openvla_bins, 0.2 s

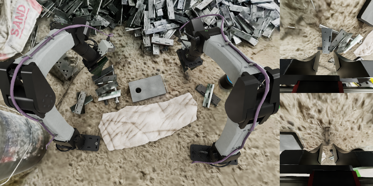R 237 -121 718, 1 12 99, 95 -30 3, 36. L -213 -116 719, 33 29 90, 51 75 -43, 51. Camera 716, -4 -28 -96

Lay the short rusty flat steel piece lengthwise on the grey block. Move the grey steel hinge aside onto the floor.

128 128 128 129 128 128 105 128 128 128 129 129 128 150
